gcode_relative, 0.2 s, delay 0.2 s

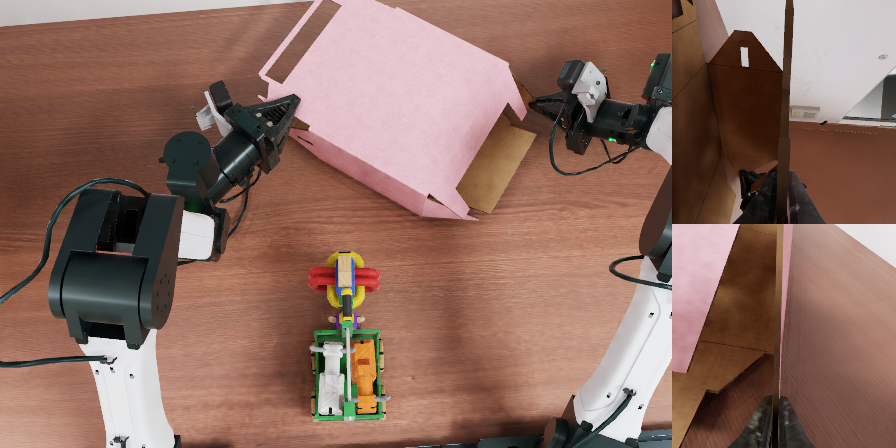R 512 -312 45, 54 72 -43, 83 -54 14, 2. L 493 65 129, 70 -71 -2, 4 1 100, 2. Camera 38 20 909, 33 -1 -94, -7 -100 -1

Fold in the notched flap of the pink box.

T1 G91 G1 X-1.3 Y2.0 Z0.6 A0.7 B2.4 C-0.2 S0.0
T2 G91 G1 X-0.8 Y0.5 Z-1.4 A0.2 B0.1 C0.3 S0.0
